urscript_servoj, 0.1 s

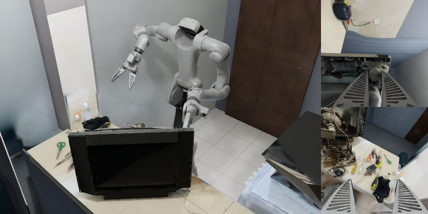R joints -137 -61 63 -165 114 -64 -52, 367 -258 309, 73 6 -68, 34 -89 30, 119. L joints 108 1 2 -138 -77 -27 28, 538 407 382, 88 47 -1, 0 0 100, 33. Camera 1511 1123 1347, -61 -55 -56, -67 74 0
servoj([-2.3901, -1.0588, 1.1066, -2.8835, 1.9881, -1.1126, -0.9113]) # right
rq_move(2) # right
servoj([1.8805, 0.0213, 0.0337, -2.4144, -1.3417, -0.4731, 0.4930]) # left
rq_move(184) # left

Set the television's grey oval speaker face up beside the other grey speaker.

servoj([-2.3173, -1.0758, 1.0081, -2.7836, 1.9721, -1.0836, -0.7905]) # right
rq_move(204) # left
